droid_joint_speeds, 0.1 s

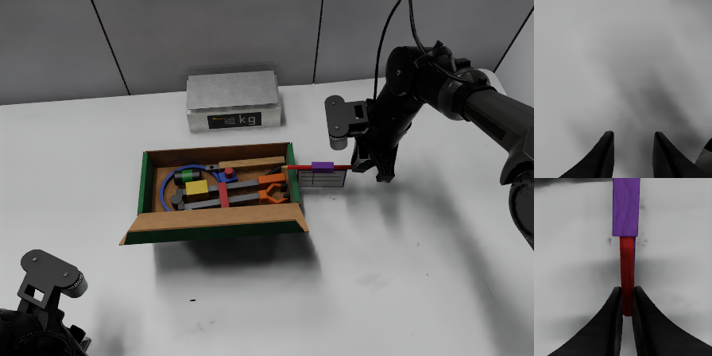R joints 8 116 -90 11 63 -82, 404 -203 89, 3 20 -98, 100 -8 2, 7. L joints -13 67 -20 -5 35 16, 171 235 72, 19 -12 -97, -51 -86 1, 24. Camera 12 -8 677, 54 -6 -84, -10 -99 0

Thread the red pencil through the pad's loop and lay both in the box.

[-0.19, -0.17, 0.01, 0.28, 0.12, -0.29, 1.00, 0.00, 0.00, 0.00, 0.00, 0.00, 0.00, 0.75]
